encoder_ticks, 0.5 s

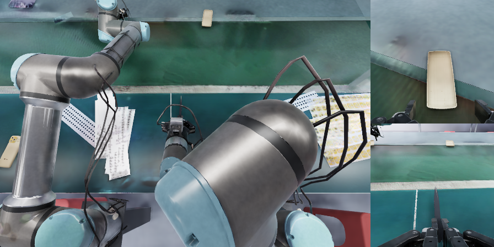R joints 132 -55 138 -218 -125 -150, 400 28 57, 82 -4 -58, -5 -100 0, 9. L joints 83 -20 42 -148 -71 156, 1011 404 38, 59 25 -77, 40 -92 0, 87. Camera 76 0 769, 39 1 -92, 1 -100 -1
3548,1424,3615,-434,628,339,9,2992,1816,2530,365,1241,3822,87

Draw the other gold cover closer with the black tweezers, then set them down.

3548,1508,3602,-504,629,340,0,3003,1882,2419,407,1234,3831,82
